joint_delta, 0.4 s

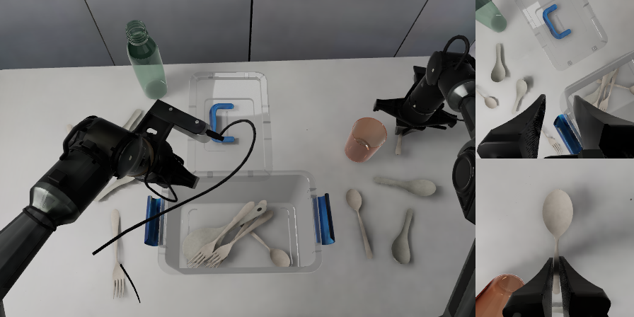R joints -9 133 -103 0 64 8, 453 -378 34, 1 0 -100, -29 -96 0, 7. L joints -29 91 -72 -1 56 0, 321 127 187, 28 -13 -95, -46 -89 -2, 36. Camera 45 10 834, 40 -2 -92, -5 -100 0

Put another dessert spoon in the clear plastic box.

R527366553502525529493 L616546457488533511501
